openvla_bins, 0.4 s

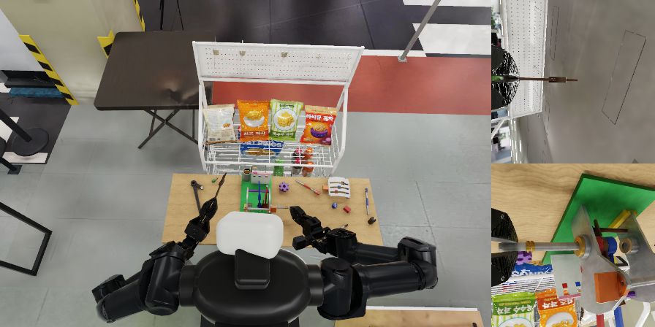R 214 210 1351, -47 -45 76, 3 -87 -50, 11. L -120 139 1119, 48 -87 -12, 86 49 -13, 4. Camera 1347, 1 -50 -86

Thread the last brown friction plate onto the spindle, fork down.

128 128 128 128 128 128 0 137 125 130 173 126 166 0
